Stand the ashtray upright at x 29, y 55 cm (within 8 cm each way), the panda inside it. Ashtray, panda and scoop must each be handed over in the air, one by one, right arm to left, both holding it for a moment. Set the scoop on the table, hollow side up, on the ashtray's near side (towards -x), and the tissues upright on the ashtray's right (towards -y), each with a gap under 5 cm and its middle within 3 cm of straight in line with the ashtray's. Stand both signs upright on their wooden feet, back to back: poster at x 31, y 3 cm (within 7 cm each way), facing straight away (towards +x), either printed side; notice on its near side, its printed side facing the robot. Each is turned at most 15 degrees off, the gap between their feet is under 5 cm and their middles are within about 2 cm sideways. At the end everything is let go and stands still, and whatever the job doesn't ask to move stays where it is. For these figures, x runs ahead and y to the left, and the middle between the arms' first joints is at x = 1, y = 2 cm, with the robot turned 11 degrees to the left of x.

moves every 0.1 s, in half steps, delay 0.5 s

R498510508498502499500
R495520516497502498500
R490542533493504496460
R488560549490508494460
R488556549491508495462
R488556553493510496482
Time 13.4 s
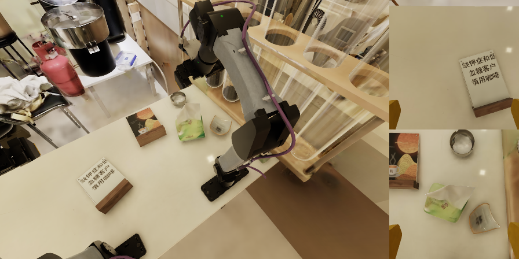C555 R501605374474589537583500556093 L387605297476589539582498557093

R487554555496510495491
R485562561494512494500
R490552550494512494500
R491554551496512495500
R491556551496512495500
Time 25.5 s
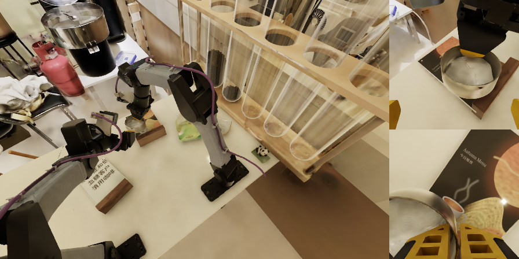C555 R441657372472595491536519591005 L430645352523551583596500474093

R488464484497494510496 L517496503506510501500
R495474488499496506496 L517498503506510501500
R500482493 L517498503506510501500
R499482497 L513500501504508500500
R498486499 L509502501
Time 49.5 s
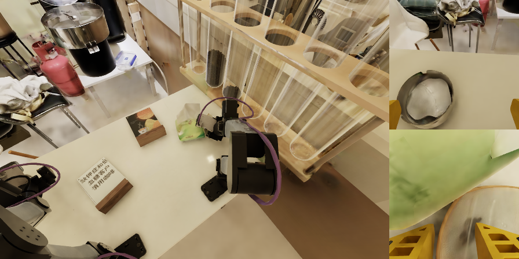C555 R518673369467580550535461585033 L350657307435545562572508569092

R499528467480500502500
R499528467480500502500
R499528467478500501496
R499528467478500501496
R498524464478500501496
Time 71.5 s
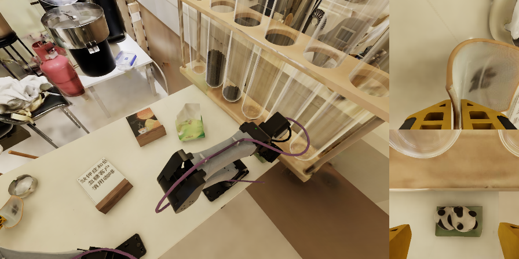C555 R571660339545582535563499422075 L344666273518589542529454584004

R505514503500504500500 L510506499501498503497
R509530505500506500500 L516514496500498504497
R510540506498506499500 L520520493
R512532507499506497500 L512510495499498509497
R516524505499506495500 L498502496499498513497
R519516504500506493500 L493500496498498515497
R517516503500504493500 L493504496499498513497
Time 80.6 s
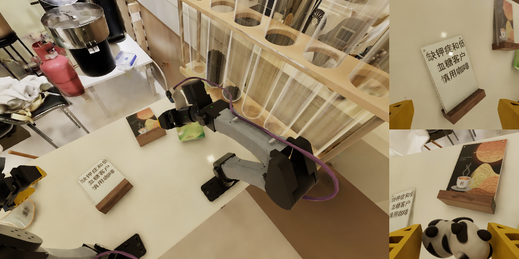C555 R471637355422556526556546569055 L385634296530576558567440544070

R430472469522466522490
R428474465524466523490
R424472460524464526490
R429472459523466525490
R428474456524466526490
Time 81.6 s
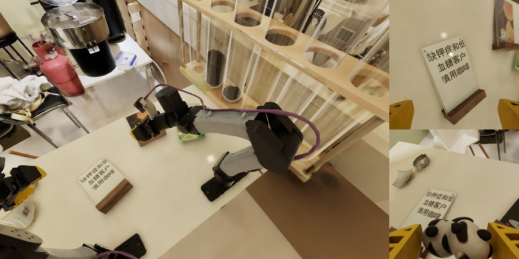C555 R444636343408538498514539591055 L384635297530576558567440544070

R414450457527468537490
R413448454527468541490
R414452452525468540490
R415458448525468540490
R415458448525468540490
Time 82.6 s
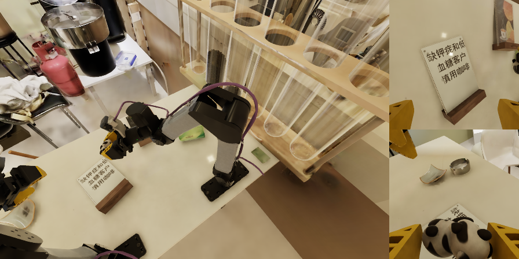C555 R419640326408523469474522594055 L384635297530576558567440544070

R427478439519468543490
R436478447518472541490
R443484446516472540490
R453482450515474539490
R455484453514476536490
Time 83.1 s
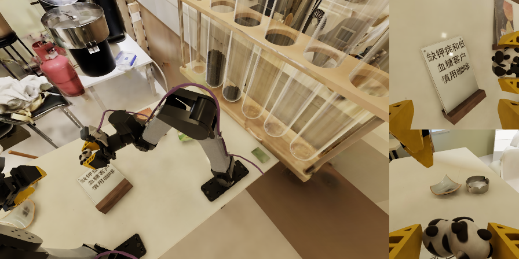C555 R403641316413511453453507588055 L384635297530576558567440544070

R467488458511480529490
R473488463510482527490
R475488467509484524490
R478492471509486521490
R480494470508488518490
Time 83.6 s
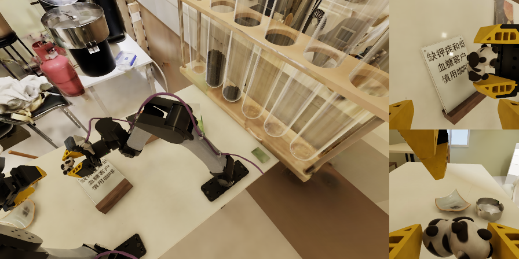C555 R392642309419501441441493580055 L384635297530576558567440544070

R482498471506488517490
R483498474505490515490
R484500477505490515490
R484500477505492515490
R487498479505494512490
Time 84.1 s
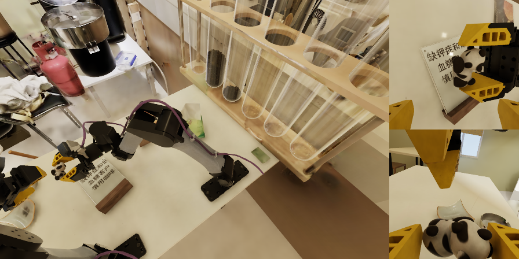C555 R388642305425495434435483574055 L384635297530576558567440544070

R490498481504496509490
R491498483502496508490
R492498486502498508490
R491498488502498508490
R491498488501498505490
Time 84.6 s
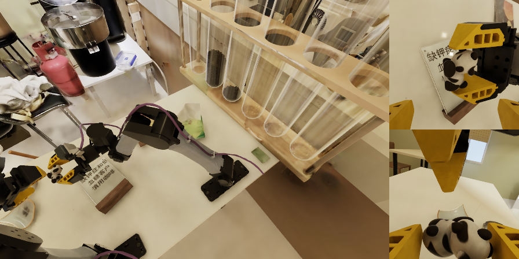C555 R386642303429492430433478570055 L384635297530576558567440544070

R493500489
R495500493
hold
hold
hold
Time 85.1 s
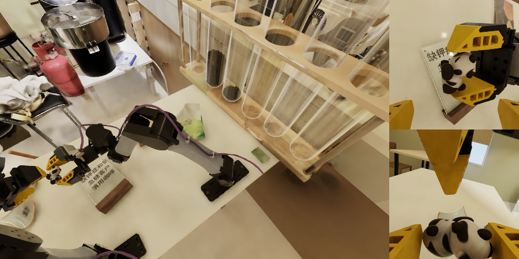C555 R385642301431491429432475569055 L384635297530576558567440544070

hold
L501508503
L502514508
L506528517
L507534525
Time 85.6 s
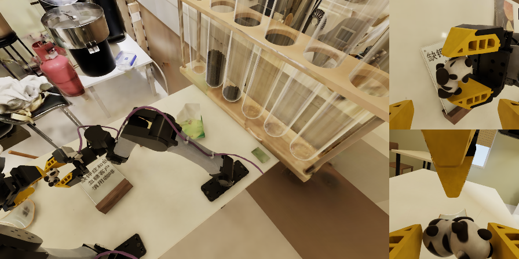C555 R385642300431490428432474568055 L384635297530576558567440544070

L503530523
L497522521504498505500
L493518519503498506500
L495516520504498505500
L496512519
L497512517
L496506511
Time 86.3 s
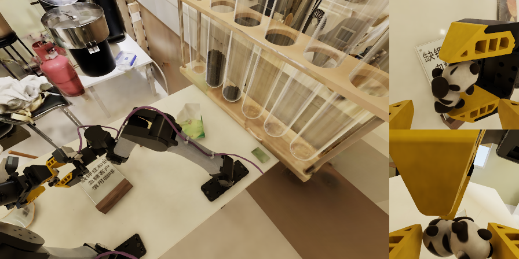C555 R385642300431490428432474568055 L387641300532576557566439544070

L497506512
L497506512
L499506513
L498504511
L496500507
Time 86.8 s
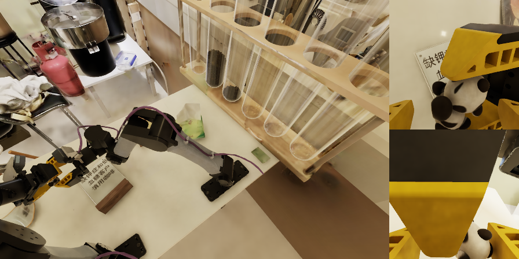C555 R385642300431490428432474568055 L388645302531576557567440544070

L495498504
L495498504
L496498502
L496496502
L498498503
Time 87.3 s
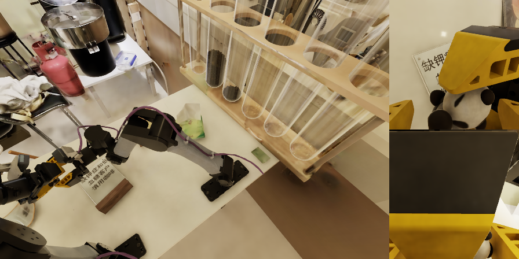C555 R385642300431490428432474568055 L388646304531576557567440544070

hold
L499498502502500501460
L502498501500500500460
L502498501500500500464
L498500499500500500473
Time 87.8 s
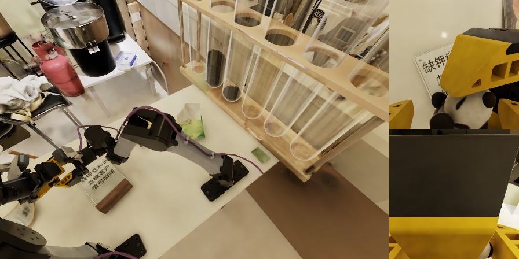C555 R385642300431490428432474568055 L388646304530576558567440544070

L498500499500500500473
L498500499500500500473
hold
hold
hold
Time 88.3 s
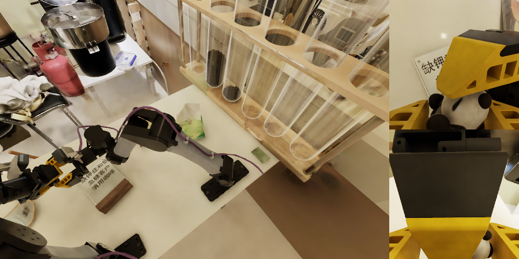C555 R385642300431490428432474568055 L388646304530576558567440543043

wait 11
R502500501500500500516
R500500500500500500516
R503500502500500500514
R505500503
R515502514 L498498499
R526504522
R536508533 L491492492499498502490
R546508541 L484488488496498502490
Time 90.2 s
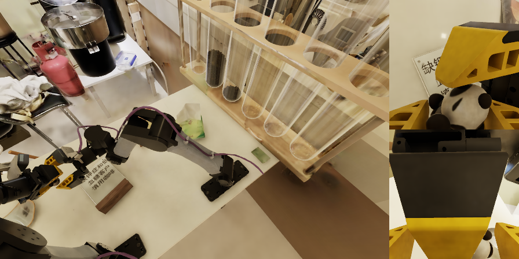C555 R385642300431490428432474568069 L388646304530576558567440543043

R539498532 L459490483489492507490
R532488516 L436496479481488510490
R521478503 L419516483472484512490
R516478496 L413534486466480510490
R515478495 L424540488467480509490
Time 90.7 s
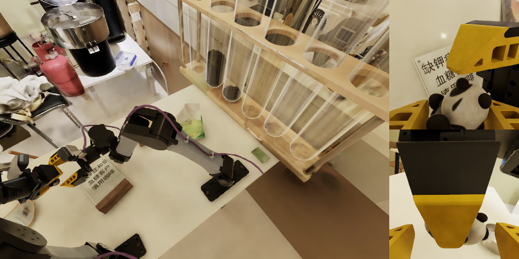C555 R388645304431491429433474569069 L387645304530576558567440544043

R514480496 L419542492465478512490
R514480496 L410542499467476518490
R511480497 L408538502468478519490
R507480500 L405542508468478519490
R502486501 L404542509467476520490
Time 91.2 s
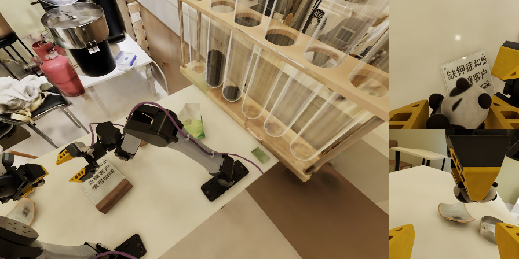C555 R390646307431491428432473569069 L376645303520583551568450554043

L410540508469478521490
R501504503 L414540505469478521490
R499506502 L417536503472480521490
R499506502 L423534501475480520490
R499504502 L433530500478482517490
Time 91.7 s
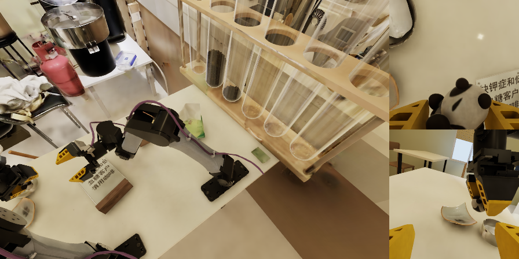C555 R392643306432490427432473568069 L359653302508594534563468571043

R499504502 L452522500483488513490
R499504502 L457518503486490513490
L461518503486492513490
L463520504487492511490
L466520503488492509490
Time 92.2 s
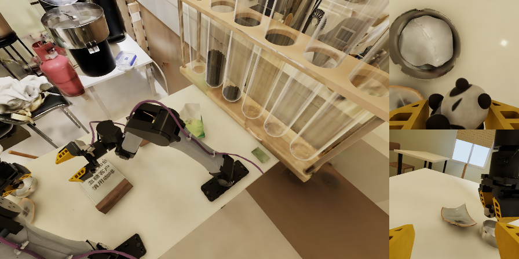C555 R392643306432490427432473568069 L347659303497598520557485581043

L467520501488492509490
L467518501490492510490
L471518502491492508490
L474518501491494508490
L477516503492496507490
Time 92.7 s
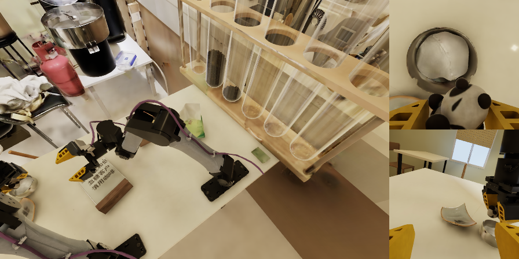C555 R392643307432490427432473568069 L343660303493599515554491584043

L482514503492496507490
L484512504494496506490
L487512502494496506490
L487512502495498504490
L487512502495498504490
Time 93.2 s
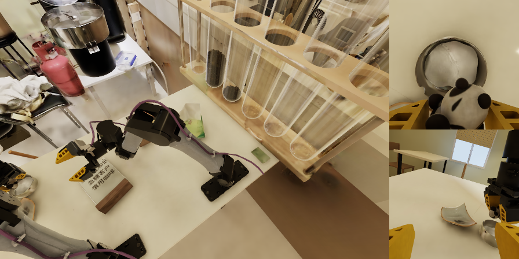C555 R392643307432490427432473568069 L339662303490599511552496585043

L487510502495498504490
L489506503
L492500502
L494498503
L496498502
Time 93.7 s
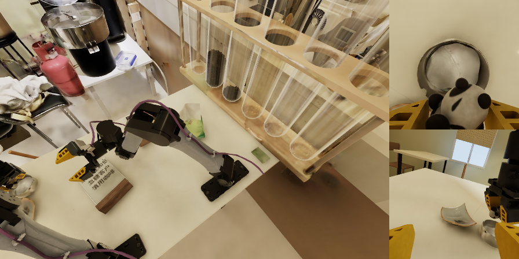C555 R392643307432490427432473568069 L339662303490599510551497586043

hold
hold
hold
hold
R499502513499504497500 L499506502
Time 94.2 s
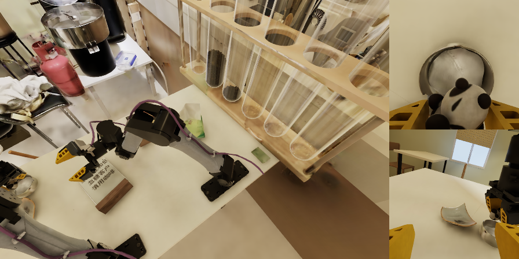C555 R392643307432490427432473568069 L338663303488599508551500586043

R499500525499506495500 L496512502
R498494555496514486500 L493522505
R500486576496520484500 L490532506
R499478569495520485500 L491528504
R498462571495522488500 L494524503
R497456572496526486500 L495520501
R497456581496528484500 L497522501
R499464562497522489500 L501522498
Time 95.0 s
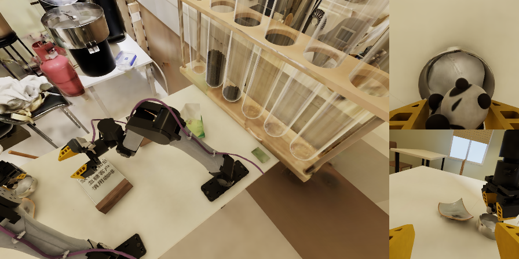C555 R392645311429492430433478571069 L337665304488599508551500586043

R500464564497524489500 L505522496
R499462566498526487500 L507520495
R499452578499530486500 L508520493
R502438589500534488500 L511522493
R503434594500536488500 L511522493
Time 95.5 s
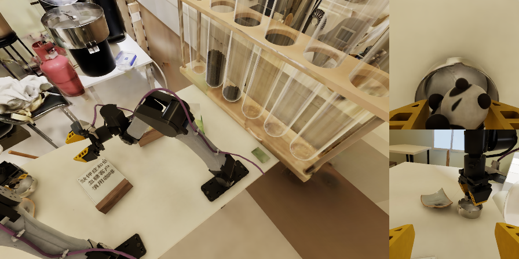C555 R392640328418499442443489581069 L334668305486599509551500586043

R501432591502534489500 L512522491499500495490
R502432589502534489500 L512522491497500494490
R506430589502534489500 L514522492497500494490
R508434578503532490500 L512516491497500494490
R506436569504528493500 L510512494
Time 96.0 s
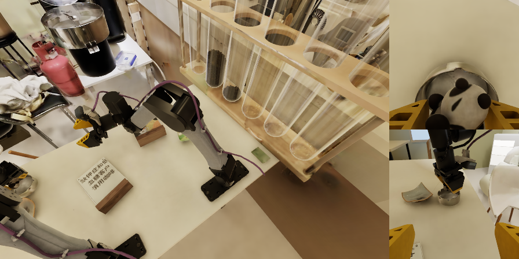C555 R393638343410508457457500590069 L334668306485598509551500586043

R506438561506526494500 L506506497
R504444541505518499500 L505502496499500497514
R503448527508512502500 L504502498501500498509
R501448514509506505500 L504502498501500498507
R498446508511504509500
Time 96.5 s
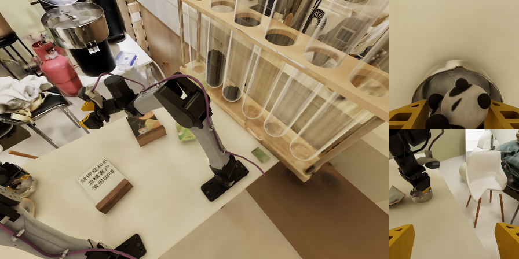C555 R395632359405518476477507597069 L335670305487599508551500586043

R496440507512502511500 L498494499
R495438504513502514500 L498490499
R495436504513500514500 L501474498
R495442504513500514500 L504458498
R496458502510500510500 L509432496501502503500
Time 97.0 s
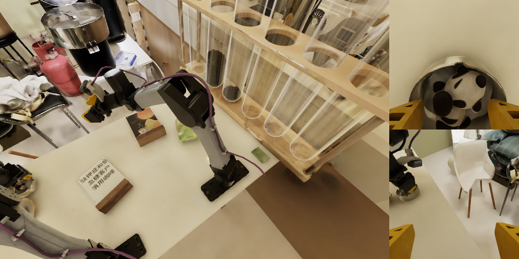C555 R396633364404524483485511598069 L336671305488599508551500586052

R499482502504500505500 L517406494501506503500
L531396495501516503500
R497504501 L545390494501524505500
R497504501 L569406496501540503500
R497504501 L590430497499550502500
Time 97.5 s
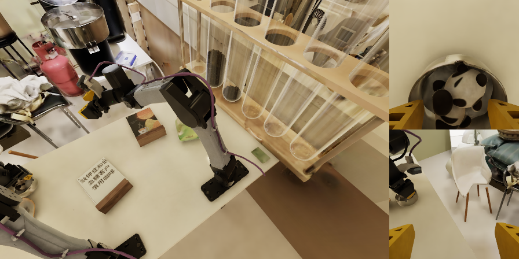C555 R395625365403520485485506599069 L337671304489599507551500586052

R497504501 L605460494496558495515
R497504501 L607474495497562494515
R499504502 L572472500499546497509
R500506500 L571468502503546499500
R500506500 L575468502505550499500
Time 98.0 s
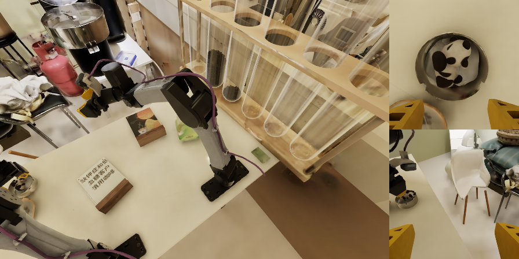C555 R395624365403520485485505599069 L342661303490599507559501581052

R500506500 L564470500505542499500
R500508500 L568468507507546500500
R500508500 L573470505505550499500
R500506500 L565474503505542499500
R500506500 L570472503505546499500
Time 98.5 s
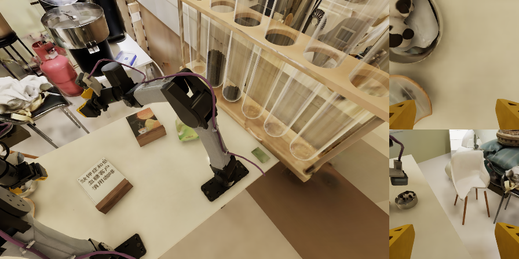C555 R395624365403519485485505599069 L361661300497600502581501559066

R500508500 L578472501506548497500
R500506500 L567476500506540497500
R500506500 L573474501505544496500
R500506500 L580476498505548496500
R500506500 L569480496503540495500
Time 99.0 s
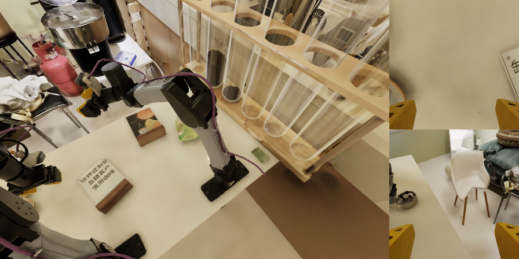C555 R395624365403519485485504599069 L372660300500600502593499538066

R500506500 L576478493503544495500
R500506500 L581480492502548492500
R500506500 L572482491501540494500
R500506500 L578480490502542492500
R500506500 L584482486501546491500
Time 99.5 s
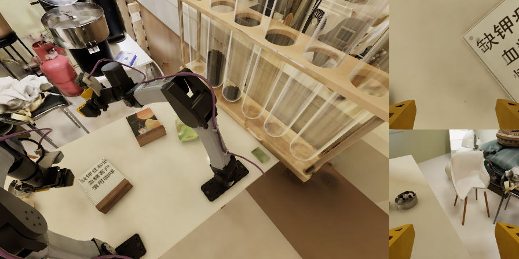C555 R395624365403519485485504599069 L386660300502600500599498513066

R500506500 L574482485501538491500
R500506500 L581482484501542491500
R500506500 L584484482499546490500
R500506500 L574484480499538490500
R500506500 L574484480499540490500
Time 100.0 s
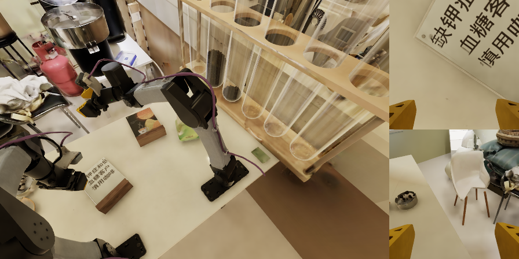C555 R395624365403519485485504599069 L397660299504600498599496489066

L569484480499536490500
L573486478497538489500
L569484480499534490500
L559484479499528490500
L552484479499524490500
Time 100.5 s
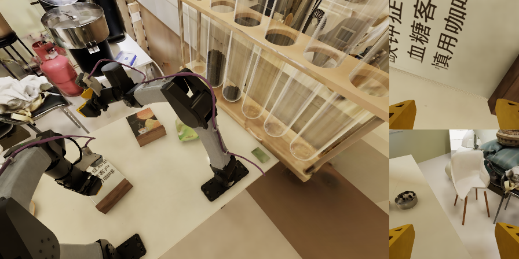C555 R395624365403519485485505599069 L409660299505600495594493466066

L544484479498522492500
L540484479498520492500
L534484478498516492500
L533484480498514492500
L533486480498514492500
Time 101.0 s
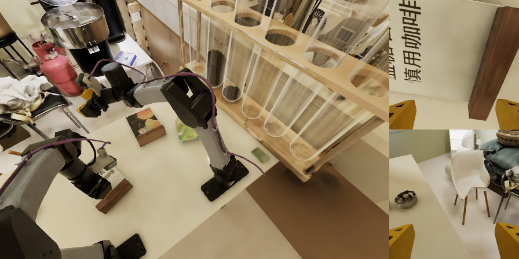C555 R395624365403519485485505599069 L419660298506600493586491449066

L535486479498516492500
L531486479498514492500
L525484480498510492500
L520484482498508492500
L518484481499506490500
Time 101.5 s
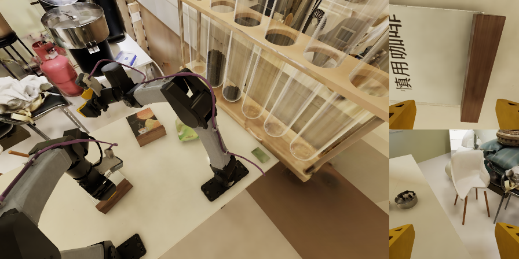C555 R395624365403519485485505599069 L423660298506599491582491443066

L518484481499506490500
L517484482500506493500
L515486483500504493500
L510492487
L507498492
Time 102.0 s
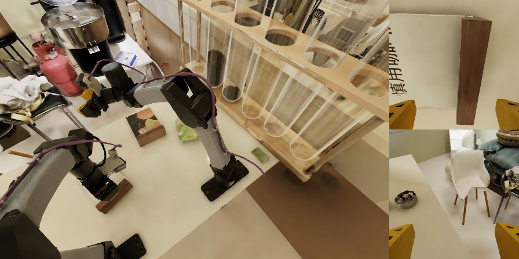C555 R395624365403519485485505599069 L425660297506599491580490441066

L502500497
hold
hold
hold
hold
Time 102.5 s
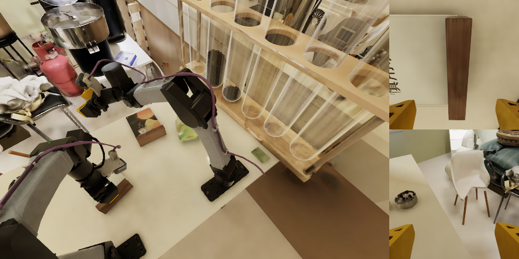C555 R395624365403519485485505599069 L427658295509599490578487439066

L499508502
L501516503
L503530502
L502538508504500500500
L503538515507500500500
L501534522509500501500
L499530525509500501500
L499528522508500502500
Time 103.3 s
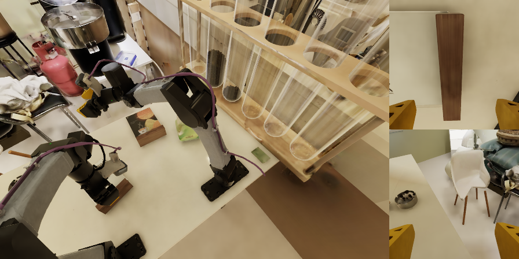C555 R395625365403519485485505599069 L428660293510599488578484439066

L500528521506500501500
L501526519
L501526519
L499524518
L499520518
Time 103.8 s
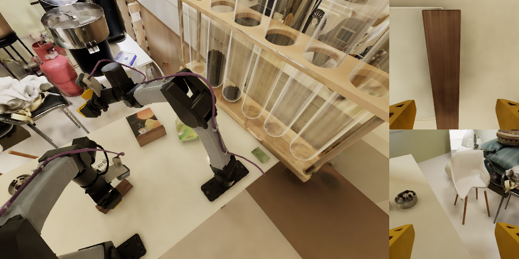C555 R395625365403519485485505599069 L428665292511599489577485439066

L499516518
L500512516
L498510515
L499510513
L499510513
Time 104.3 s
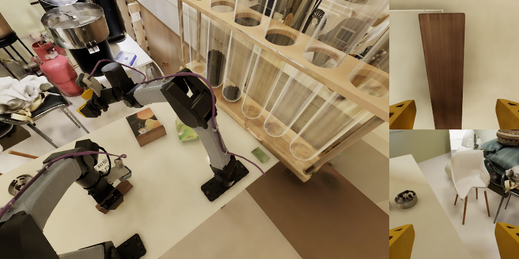C555 R395625365403519485485505599069 L428668292511599489577485438066

L500508512502498501460
L499506509502498501460
L500502504502498501460
L499500502500498500473
L500500500500498500478
